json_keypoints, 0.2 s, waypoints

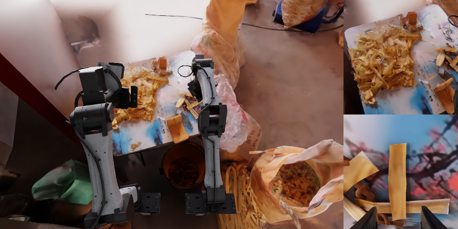R 495 -120 68, 2 1 -100, -81 -59 -2, 39. L 307 178 399, 77 -7 -63, -10 -100 -1, 98. Camera -101 0 974, 48 1 -88, 1 -100 0
{"right": {"points": [492.8, -120.5, 188.2, 518.9, -102.2, 68.7, 471.0, -137.2, 67.7]}, "left": {"points": [214.2, 186.6, 474.6, 301.0, 119.1, 398.4, 312.7, 236.7, 399.2]}}

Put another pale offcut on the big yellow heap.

{"right": {"points": [499.0, -117.8, 154.4, 522.4, -100.3, 34.2, 472.8, -134.0, 34.6]}, "left": {"points": [214.2, 186.7, 474.7, 301.0, 119.1, 398.5, 312.7, 236.7, 399.2]}}
